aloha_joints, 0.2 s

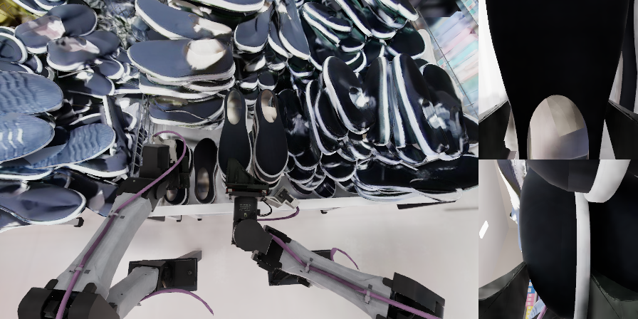R joints 62 69 30 41 68 87, 281 -12 274, 99 -11 1, 1 -1 -100, 41. L joints -8 81 48 -28 -4 -7, 302 196 78, 49 1 -87, 1 -100 -1, 79. Camera 109 -5 764, 35 -4 -94, -5 -100 3
[-0.142, 1.410, 0.841, -0.495, -0.078, -0.130, 0.91, 1.078, 1.205, 0.532, 0.714, 1.183, 1.520, 0.48]

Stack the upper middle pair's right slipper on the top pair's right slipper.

[-0.140, 1.422, 0.856, -0.505, -0.076, -0.128, 0.92, 1.078, 1.205, 0.532, 0.714, 1.183, 1.520, 0.31]
